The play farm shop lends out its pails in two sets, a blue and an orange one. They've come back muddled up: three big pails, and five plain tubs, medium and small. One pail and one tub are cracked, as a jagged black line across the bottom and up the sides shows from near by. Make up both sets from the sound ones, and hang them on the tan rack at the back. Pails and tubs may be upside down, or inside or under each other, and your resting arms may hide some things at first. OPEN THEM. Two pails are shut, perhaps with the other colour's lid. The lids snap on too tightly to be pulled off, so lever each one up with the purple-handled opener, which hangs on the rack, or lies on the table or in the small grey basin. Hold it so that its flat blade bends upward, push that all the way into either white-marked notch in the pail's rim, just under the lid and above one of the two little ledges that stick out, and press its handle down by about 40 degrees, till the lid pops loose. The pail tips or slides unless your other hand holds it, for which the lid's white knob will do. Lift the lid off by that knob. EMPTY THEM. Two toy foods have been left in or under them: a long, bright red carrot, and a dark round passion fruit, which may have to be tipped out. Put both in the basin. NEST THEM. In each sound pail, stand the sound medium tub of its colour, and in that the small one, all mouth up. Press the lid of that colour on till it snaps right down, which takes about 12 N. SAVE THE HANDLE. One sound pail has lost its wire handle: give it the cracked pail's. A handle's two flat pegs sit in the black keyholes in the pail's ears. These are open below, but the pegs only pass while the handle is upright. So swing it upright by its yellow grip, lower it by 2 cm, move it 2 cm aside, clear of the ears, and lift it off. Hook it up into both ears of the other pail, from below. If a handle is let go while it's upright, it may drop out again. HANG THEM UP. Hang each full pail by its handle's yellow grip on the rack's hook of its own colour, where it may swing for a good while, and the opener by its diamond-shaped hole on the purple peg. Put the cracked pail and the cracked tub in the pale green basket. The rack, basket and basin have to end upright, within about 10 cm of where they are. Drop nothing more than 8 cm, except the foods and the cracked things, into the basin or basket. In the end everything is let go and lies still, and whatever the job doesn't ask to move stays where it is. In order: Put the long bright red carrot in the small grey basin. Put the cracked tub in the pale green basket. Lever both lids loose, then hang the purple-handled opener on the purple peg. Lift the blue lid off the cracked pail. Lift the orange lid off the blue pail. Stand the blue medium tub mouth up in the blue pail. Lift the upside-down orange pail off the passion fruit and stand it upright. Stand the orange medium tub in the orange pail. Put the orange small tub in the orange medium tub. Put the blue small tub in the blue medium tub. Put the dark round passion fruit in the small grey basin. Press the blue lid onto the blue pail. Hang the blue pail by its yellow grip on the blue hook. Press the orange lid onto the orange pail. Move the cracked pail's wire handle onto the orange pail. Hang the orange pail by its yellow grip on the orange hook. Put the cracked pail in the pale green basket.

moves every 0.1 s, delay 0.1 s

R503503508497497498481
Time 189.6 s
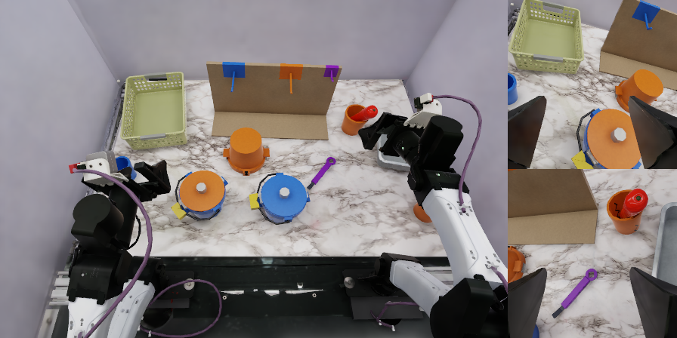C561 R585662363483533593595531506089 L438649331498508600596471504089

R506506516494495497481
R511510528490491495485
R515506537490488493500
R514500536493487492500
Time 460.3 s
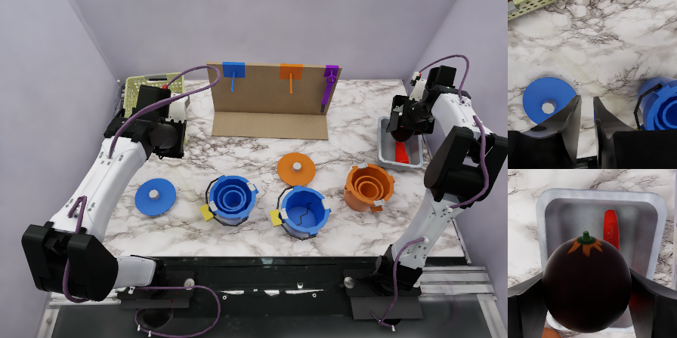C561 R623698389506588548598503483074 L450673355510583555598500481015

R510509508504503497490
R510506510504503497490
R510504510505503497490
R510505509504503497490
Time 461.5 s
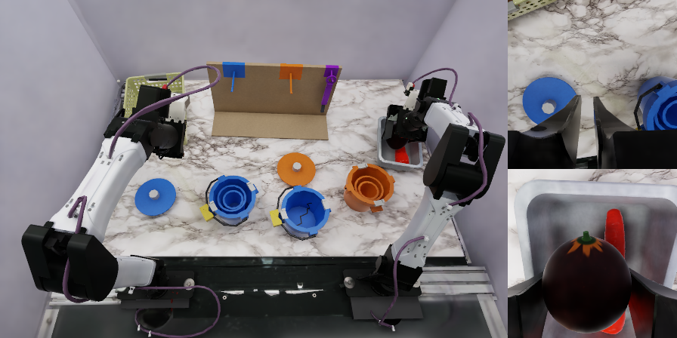C561 R623706389506588548598503482074 L450673355510583555598500481015

R509494507504503497490
R508495507503503497490
R506496504502502498490
R505496503
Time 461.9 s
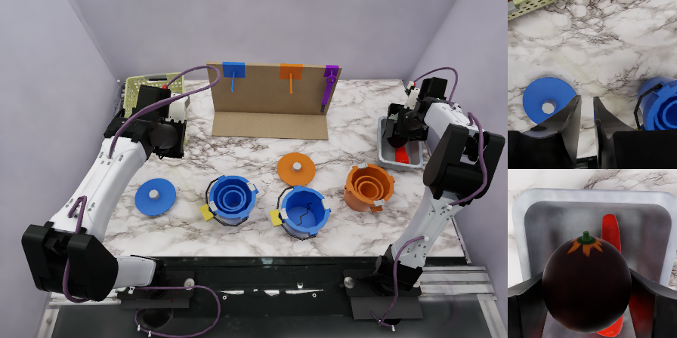C561 R624706390509587549598501481074 L450673355510583555598500481015

R503497502
R502497502
R502497502
R501497502
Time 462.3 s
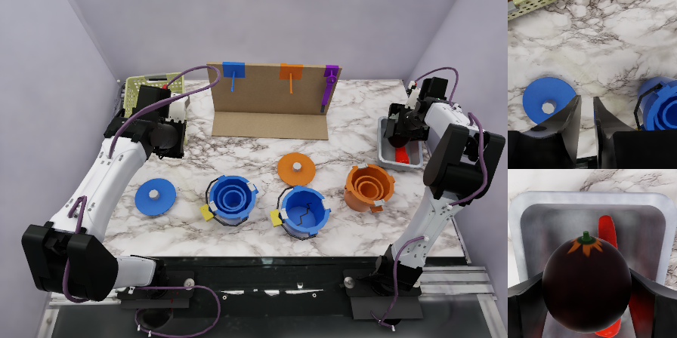C561 R625706390509586550598501480074 L450673355510583555598500481015

R501497502
R500497502
R500498502
hold
hold
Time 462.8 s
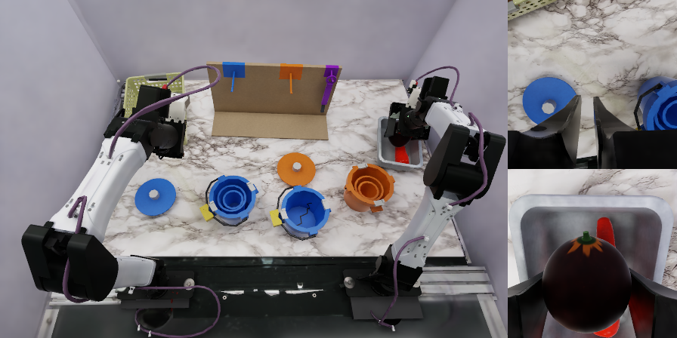C561 R625705391510586550598501480074 L450673355510583555598500481015

hold
hold
R499501499500500500516
R500501499500500500516
R500500499500500500516
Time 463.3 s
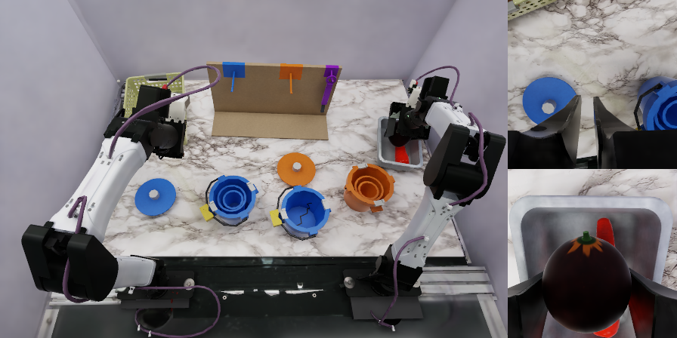C561 R625705391510586550598501480086 L450673355510583555598500481015

hold
hold
hold
hold
